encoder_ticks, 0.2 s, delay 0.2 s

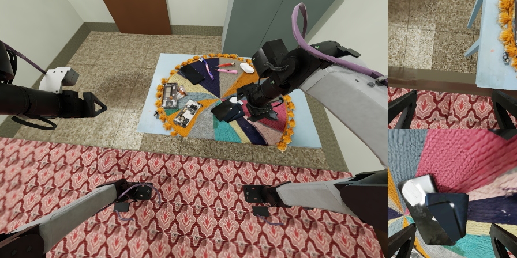R joints 19 99 94 -74 0 86, 337 -192 66, 18 7 -98, -90 -39 -20, 85. L joints 14 75 90 -80 6 10, 272 356 163, 44 -1 -90, 3 -100 2, 86. Camera 88 7 459, 36 3 -93, 2 -100 -2
2267,3170,3115,1208,2044,3023,85,2202,2898,3073,1141,2120,2163,86

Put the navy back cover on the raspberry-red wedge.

2264,3215,3088,1271,2048,3015,85,2202,2898,3073,1141,2120,2163,86
